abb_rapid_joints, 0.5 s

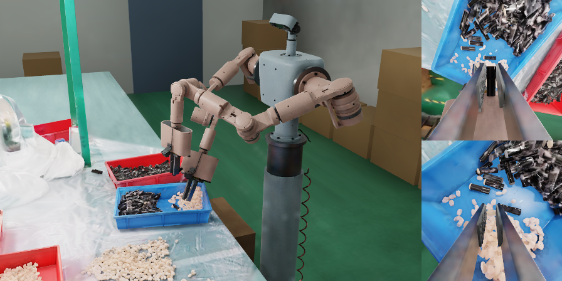R joints -31 111 22 -53 27 69 35, 499 119 56, 46 28 -84, 55 -83 2, 13. L joints -153 -108 144 -56 -41 103 -79, 541 97 169, 6 -4 -100, 37 -93 6, 14. Camera 941 1617 865, -32 -88 -34, -94 34 0
T_ROB_R: MoveAbsJ [-31.4,111.3,21.7,-53.2,27.3,69.1,35.1], vmax, fine, tool0;
T_ROB_R: g_MoveTo 13.1;
T_ROB_L: MoveAbsJ [-153.4,-107.6,144.1,-55.9,-40.7,102.9,-78.8], vmax, fine, tool0;
T_ROB_L: g_MoveTo 13.7;

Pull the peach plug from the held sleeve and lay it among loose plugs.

T_ROB_R: MoveAbsJ [-31.6,112.0,23.0,-50.8,28.2,68.2,33.5], vmax, fine, tool0;
T_ROB_R: g_MoveTo 12.1;
T_ROB_L: MoveAbsJ [-153.5,-107.3,144.0,-55.5,-40.7,102.7,-78.2], vmax, fine, tool0;
T_ROB_L: g_MoveTo 8.2;
